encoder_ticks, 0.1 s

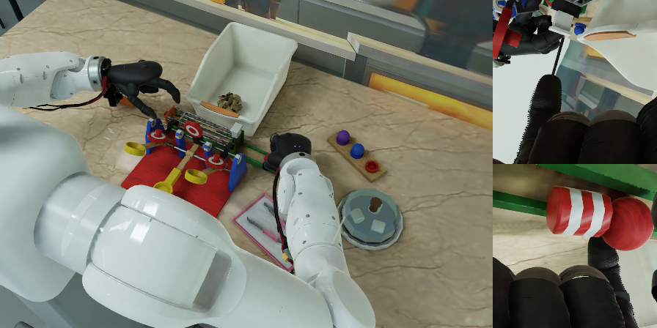R joints -70 -48 40 -78 -36 -3 -3, 493 -149 27, 2 61 -79, -100 2 -1, 36, tips -30 -120 196, -23 -167 191, -18 -125 116, -7 -127 104, 11 -118 94. L joints 56 -47 -31 -64 38 -52 29, 446 106 137, -34 -81 -48, 82 -50 26, 51, tips -24 122 213, -18 178 196, -20 130 109, -8 128 98, 9 125 91. Camera -151 -400 964, 52 26 -81, 44 -90 0
1254,1501,2505,1157,1636,2011,2009,36,-30,-120,196,-23,-167,191,-18,-125,116,-7,-127,104,11,-118,94,2686,1516,1700,1321,2483,1458,2378,51,-24,122,213,-18,178,196,-20,130,109,-8,128,98,9,125,91

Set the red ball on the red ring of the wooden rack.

1255,1499,2504,1159,1638,2011,2014,17,-27,-124,195,-20,-164,189,-18,-125,116,-7,-127,104,11,-118,94,2686,1516,1700,1321,2483,1458,2378,53,-23,122,213,-17,177,196,-20,130,109,-8,128,98,9,125,91
